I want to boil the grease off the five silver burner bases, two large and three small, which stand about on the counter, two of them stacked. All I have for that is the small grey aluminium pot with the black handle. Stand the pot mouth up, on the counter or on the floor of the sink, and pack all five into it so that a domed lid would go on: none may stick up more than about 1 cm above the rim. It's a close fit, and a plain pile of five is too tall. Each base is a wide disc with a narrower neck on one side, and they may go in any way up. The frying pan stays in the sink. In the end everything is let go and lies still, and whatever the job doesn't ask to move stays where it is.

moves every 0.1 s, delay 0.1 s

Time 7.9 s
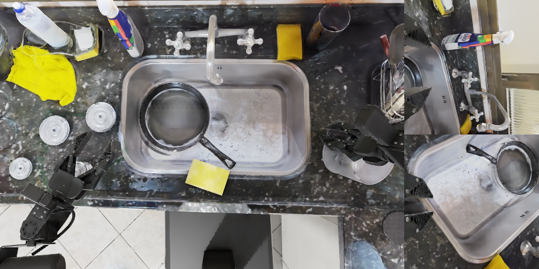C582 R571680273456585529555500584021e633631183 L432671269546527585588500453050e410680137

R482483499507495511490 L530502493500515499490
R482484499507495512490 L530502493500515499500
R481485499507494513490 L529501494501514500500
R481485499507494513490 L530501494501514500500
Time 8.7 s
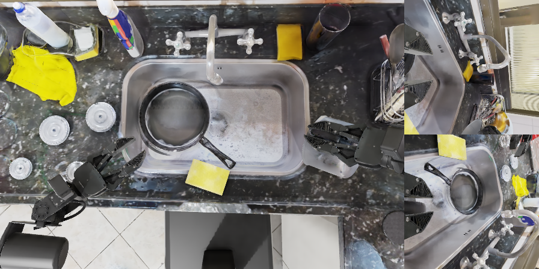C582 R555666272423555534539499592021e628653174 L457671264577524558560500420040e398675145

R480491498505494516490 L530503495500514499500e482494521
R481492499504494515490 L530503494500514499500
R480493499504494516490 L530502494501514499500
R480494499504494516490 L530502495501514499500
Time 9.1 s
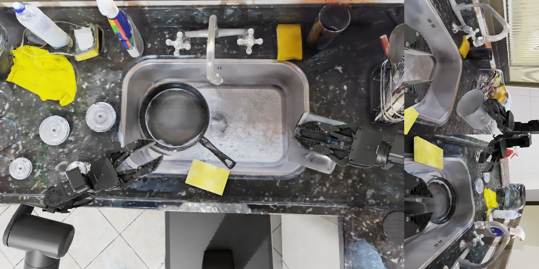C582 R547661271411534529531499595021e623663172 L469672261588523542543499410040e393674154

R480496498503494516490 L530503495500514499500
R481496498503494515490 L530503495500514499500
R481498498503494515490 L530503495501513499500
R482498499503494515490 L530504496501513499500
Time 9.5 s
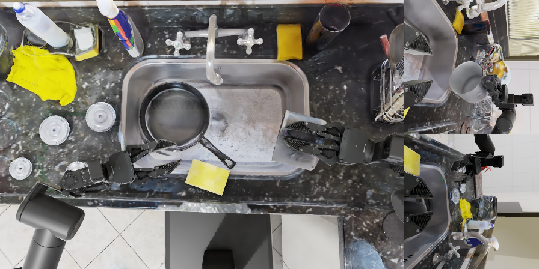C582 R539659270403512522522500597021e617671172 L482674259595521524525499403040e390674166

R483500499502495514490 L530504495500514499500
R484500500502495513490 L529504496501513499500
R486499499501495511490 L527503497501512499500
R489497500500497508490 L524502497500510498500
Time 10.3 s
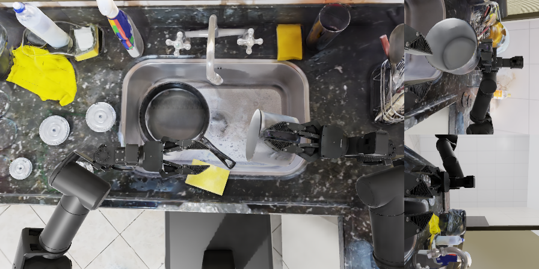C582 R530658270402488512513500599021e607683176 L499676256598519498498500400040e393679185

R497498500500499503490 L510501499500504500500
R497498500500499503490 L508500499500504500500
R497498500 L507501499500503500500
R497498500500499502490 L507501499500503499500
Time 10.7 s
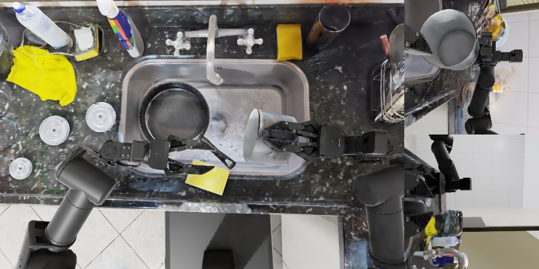C582 R529658270402485511512500599021e605684177 L502677255598518493493500400040e395680188

R498498500500499503490 L507501499500503499500
R498498499 L506501500
L503500500
hold
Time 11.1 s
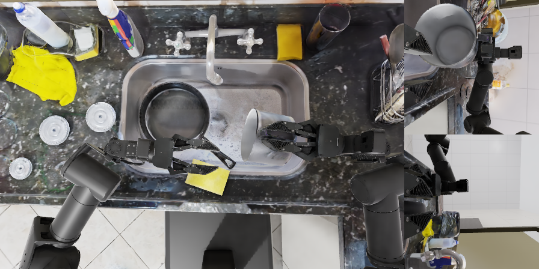C582 R529657270402483511511500599021e605684177 L504677255598518490490500400040e397682190

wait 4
L512502499
L524504498
L530504496501499499500
L530503497
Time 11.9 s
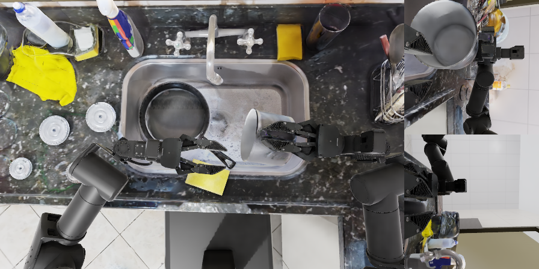C582 R529657270402482511511501599021e604684177 L512679255598517492492501400040e401684192

L518502496
L516501497
L518503499
L518502497
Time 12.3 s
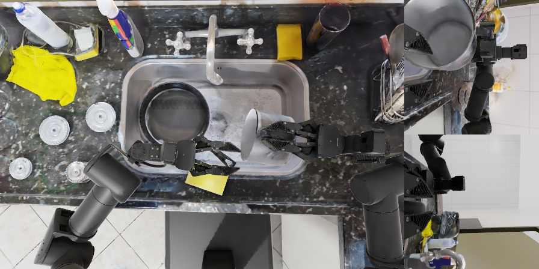C582 R529657270402482511511501599021e604684177 L520680254598517492491501400040e405686193

L510502499
L508502500
L509502500
L509501499
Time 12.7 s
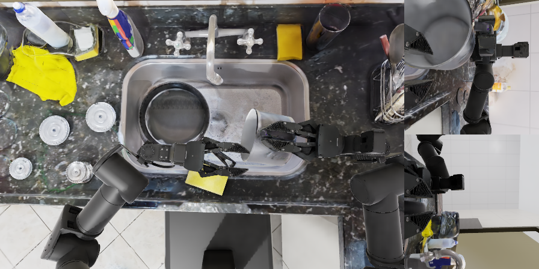C582 R529657270402482511511501599021e604684177 L524680254598517492491501400040e408688195

L508502500
L507502500
L507502499
L507502499
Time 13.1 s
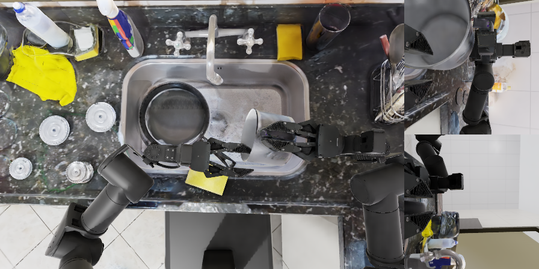C582 R529657270402482511511501599021e604684177 L527681253598517492491501400040e410689196

L505501500
L502501501
hold
hold
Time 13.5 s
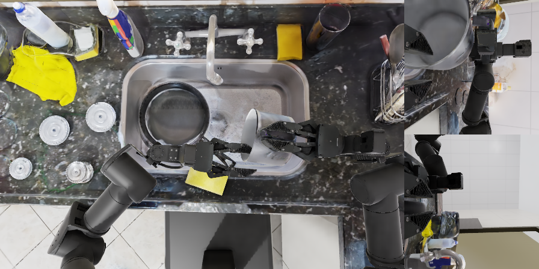C582 R529657270402482511511501599021e604684177 L528681253598517491491501400040e411689196

hold
hold
L500500500500499500460
L500500500500499500460
L500500499500500499472
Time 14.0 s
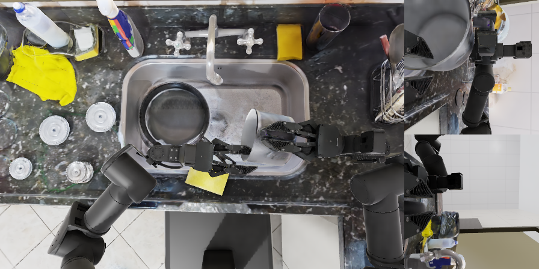C582 R529657270402482511511501599021e604684177 L529681254598517492492501400009e411689196

L499500500500500500491
L499500501500499500494
L499500501500499500494
L499500501500499500494
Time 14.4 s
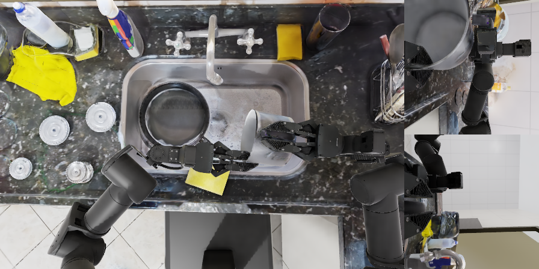C582 R529657270402482511511501599021e604684177 L529681253598516492492501400007e411689196

hold
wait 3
R500500501500500500534
R500500501500500500534
R500501500500500500529
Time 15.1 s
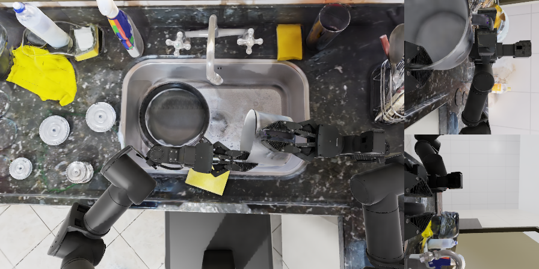C582 R528657270402482511511500599042e604684177 L528681254598517494493501400006e411689195

R500501500500500500512 L502499497
L502499497
L502499497
L502499498
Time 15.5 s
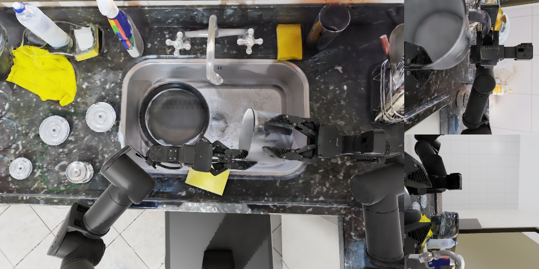C582 R528657270402482510511500599054e604684177 L528681254598517493493501400006e411689195

L501499499
hold
hold
R510496499
R520492498
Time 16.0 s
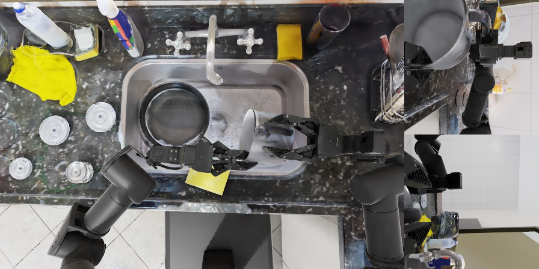C582 R530656269402482510510500599054e605684177 L528681254598517493493501400006e411689196

R526491499 L500503501500501504495
R526492499 L501506502501502507495
R526494499500502498500 L501508503502503510495
R526496499499503497500 L500510503502503512495
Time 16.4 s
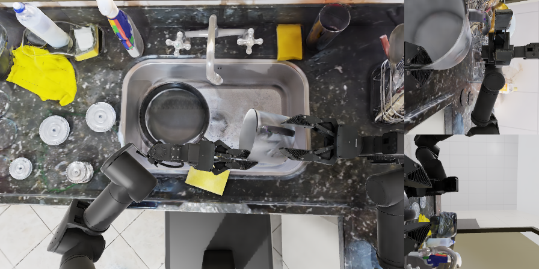C582 R540653269402483511511500599054e608681175 L529684254596525490490500401006e411687201

R527499499499504497500 L500511504503503513495
R527501500499504496500 L501511504503503513495
R527504500499505495500 L501512504503504515495
R527505500499506495500 L501513504504504516495
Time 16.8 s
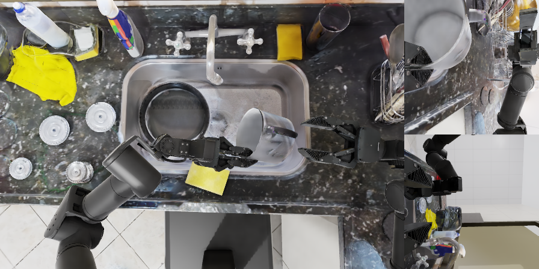C582 R551653268402488517517500599054e612677171 L529689255589545487485501401006e412682211

R527507500498506494500 L501514506505504516495
R527508501498506494500 L500515506504504517495
R526507501498507494500e503495489 L500516507505504518495
R526507501498507494500 L500516507505505518495
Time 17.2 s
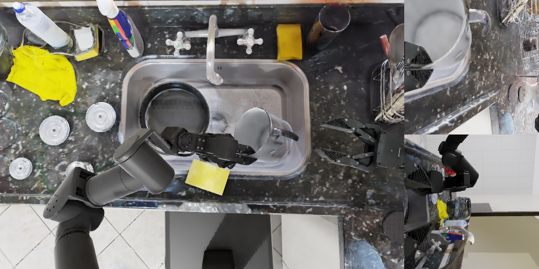C582 R561656269403497526526502597054e614674166 L529696258574565486479503402006e416674224

R526506500499506495500 L500518507505505518495
R526507500498506495500 L499519508506504518495
R527507500498506494500 L498519508506504518495
R526506500499506494500 L498519508507504518495
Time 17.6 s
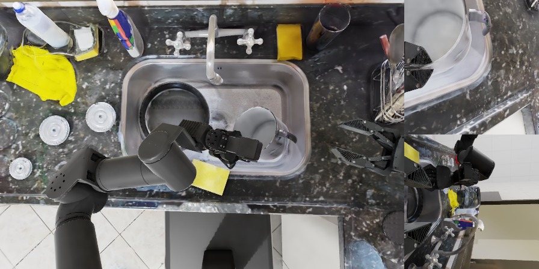C582 R572659269406504534534501594054e615672162 L529704260554583486471503404006e423664236

R526507500498506494500 L498519509507504517495
R526507500498506494500 L497519508507504517495
R516503500499504496500 L496519509507503516495
R505501500 L497518508506503516495
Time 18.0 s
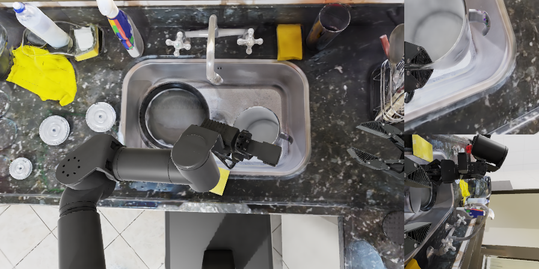C582 R581661269409512541541500591054e616670160 L528711262532594492464505407006e433654244

L496518508506503515495
L497517508507503514495
L495517507506502512495
L495516505506502511495
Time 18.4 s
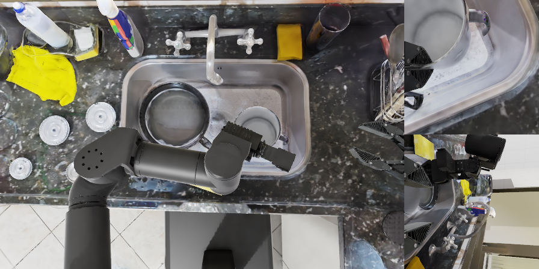C582 R581661269410512541541500591054e616670159 L528719264513599499458505409006e443648248

L495510505504501507495
L497508503503501505495
L497508505503500504495
L498508503502500504495
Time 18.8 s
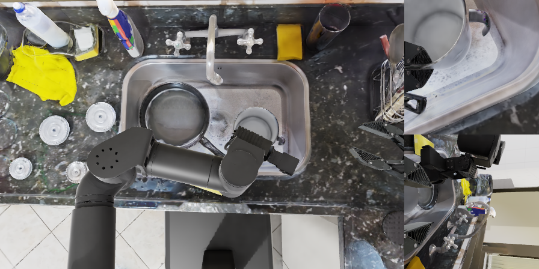C582 R581661269410512541541500591054e616670159 L526723264505600503455505411006e449646249

L497505504502499503495
L498505503
L499506502
L499507503
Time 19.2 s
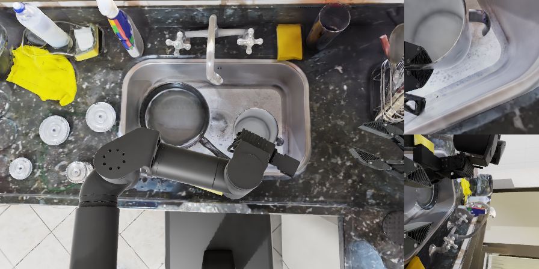C582 R581661269410512541541500591054e616670159 L526725265502600504455505411006e451646249

L499506502
L499504502
L500502502
L500501502
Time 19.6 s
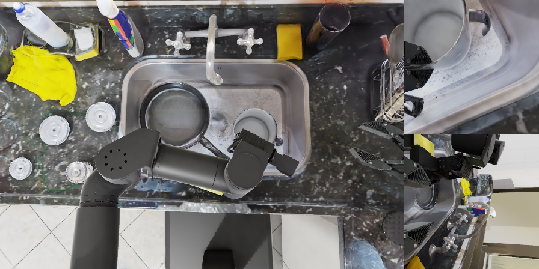C582 R581661269410512541541500591054e616670159 L526727265502600504455505411006e451647248

L500500502
L499500502
L499500502
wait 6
L500505500
L500508500
L500509499
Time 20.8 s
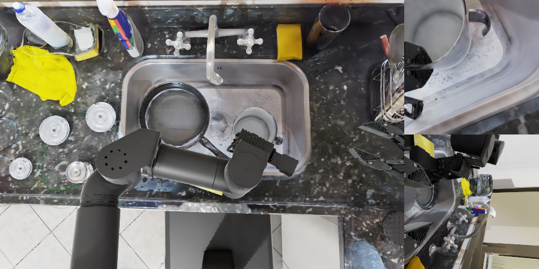C582 R581661269410512541541500591054e616670159 L526728265502600505456505410006e451648248

L500507500
L500507500
L501507500
L501508499
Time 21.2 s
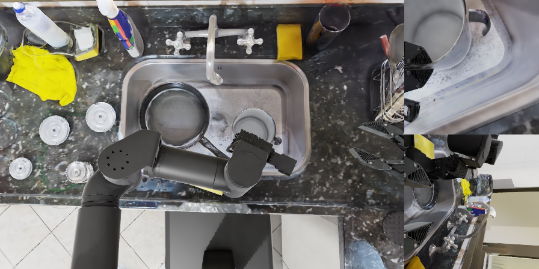C582 R581661269410512541541500591054e616670159 L525731265502600505456505410006e451650247

L501506499
L501503499
hold
hold
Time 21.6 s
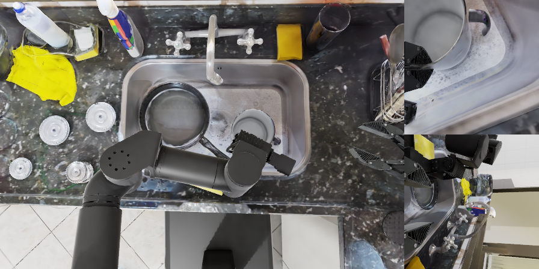C582 R581661269410512541541500591054e616670159 L525732265502600505456505410006e451651247

hold
L501500499500501500517
L500500500500501500517
L500500500499500500514
L499500500500500500506
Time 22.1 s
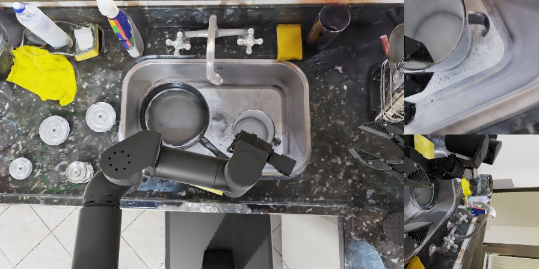C582 R581661269410512541541500591054e616670159 L526733265502600505456505411020e451651247

hold
hold
hold
hold
